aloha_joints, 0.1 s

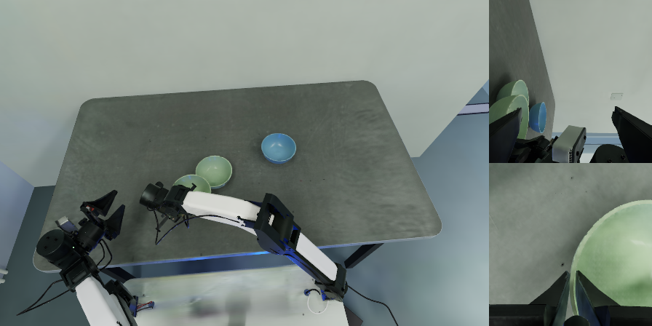R joints 66 131 115 -53 19 14, 272 152 89, 42 16 -89, 69 -69 20, 4. L joints 40 31 14 10 70 -80, 242 290 221, 87 -48 -8, 6 -6 100, 77. Camera -132 -39 948, 54 -4 -84, -8 -100 -1
[0.700, 0.548, 0.240, 0.167, 1.214, -1.401, 0.87, 1.161, 2.280, 2.004, -0.933, 0.337, 0.253, 0.05]

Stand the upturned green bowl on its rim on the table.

[0.700, 0.548, 0.240, 0.167, 1.214, -1.401, 0.87, 1.103, 2.155, 1.915, -0.878, 0.193, 0.295, 0.00]
